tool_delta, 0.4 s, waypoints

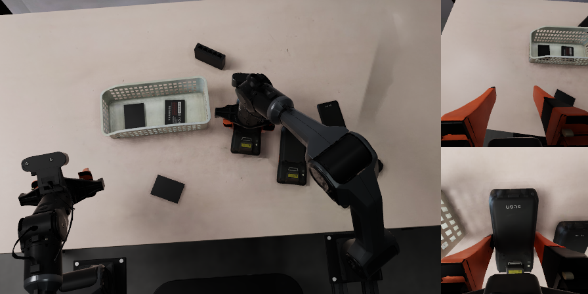R 69 1067 349, 0 100 -1, 100 0 -10, 70. L -323 937 188, -12 82 56, 98 1 19, 67. Camera 1105, 0 96 26, 100 0 0

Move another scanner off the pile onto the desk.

R500501519500500500479 L500500500500500500501
